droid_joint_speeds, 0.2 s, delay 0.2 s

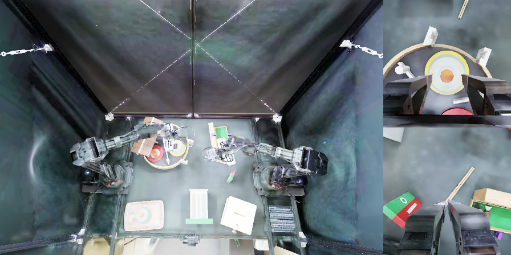R joints -21 -12 25 9 67 -42, 86 -152 184, -6 20 -98, 94 33 1, 0. L joints 29 -1 17 -9 56 27, 168 99 182, 3 -34 -94, -100 -8 0, 44. Camera -221 -1 1245, 42 1 -91, 1 -100 0

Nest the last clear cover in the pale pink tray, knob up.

[0.00, 0.00, 0.00, 0.00, 0.00, 0.00, 1.00, -0.01, 0.04, 0.15, -0.02, -0.20, 0.03, 0.29]
